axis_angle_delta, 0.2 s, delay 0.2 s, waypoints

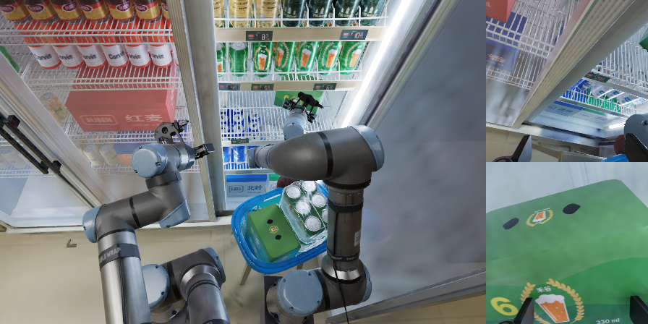R 769 -286 55, 85 -24 -47, -39 -89 -24, 88. L 383 109 206, 58 -20 -79, 21 -90 38, 87. Camera -135 -36 984, 54 0 -84, 3 -100 2

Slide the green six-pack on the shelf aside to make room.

right position: 4.5 -2.7 0.2; rotation: -0.35 0.06 0.94 11.9
left position: 0.0 0.0 0.0; rotation: -0.18 -0.53 -0.83 0.5
